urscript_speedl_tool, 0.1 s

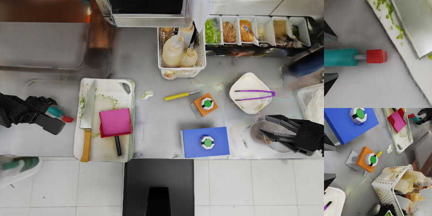R 336 496 15, -66 64 39, 51 0 86, 36. L -455 651 82, -15 98 12, -52 2 -85, 51. Camera 707, 1 99 14, 100 -1 0

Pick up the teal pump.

speedl(in_tool([0.000, 0.000, 0.000, 0.00, 0.00, 0.00]), a=5) # right
rq_move(168) # right
speedl(in_tool([-0.022, -0.008, 0.021, -0.02, -0.01, -0.01]), a=5) # left
rq_move(130) # left
